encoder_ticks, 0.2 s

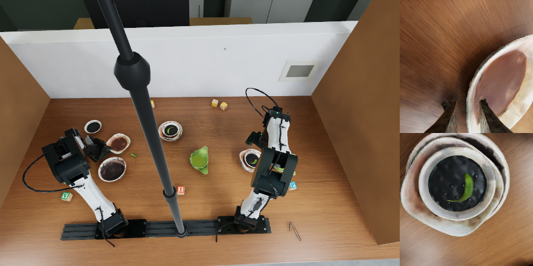R joints -20 96 77 -70 0 19, 281 -352 144, 0 0 -100, -63 -77 0, 100. L joints 32 117 67 -26 36 -23, 383 376 20, 47 -38 -80, 62 -50 61, 18. Camera -175 -49 995, 55 -4 -83, -4 -100 2
1819,3145,2921,1248,2048,2261,100,2411,3382,2808,1754,2452,1785,18

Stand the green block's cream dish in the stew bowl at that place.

1819,3145,2921,1248,2048,2261,100,2412,3381,2804,1760,2456,1786,0
